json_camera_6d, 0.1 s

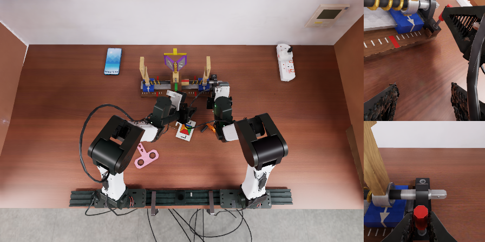R 157 -141 924, -1 -78 62, 100 -1 0, 11. L 36 -60 912, 74 -33 59, 68 37 -64, 51. Camera 903, 0 -31 -95
{"right": {"position": [0.157, -0.141, 0.924], "rotation": [-0.005, -0.622, -0.783, 1.000, -0.010, 0.001], "gripper": 0.011}, "left": {"position": [0.036, -0.060, 0.912], "rotation": [0.010, -0.869, -0.495, 0.678, 0.370, -0.636], "gripper": 0.051}}

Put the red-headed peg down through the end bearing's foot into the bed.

{"right": {"position": [0.155, -0.138, 0.928], "rotation": [-0.012, -0.627, -0.779, 1.000, -0.017, -0.001], "gripper": 0.000}, "left": {"position": [0.036, -0.060, 0.912], "rotation": [0.010, -0.869, -0.495, 0.676, 0.370, -0.637], "gripper": 0.052}}
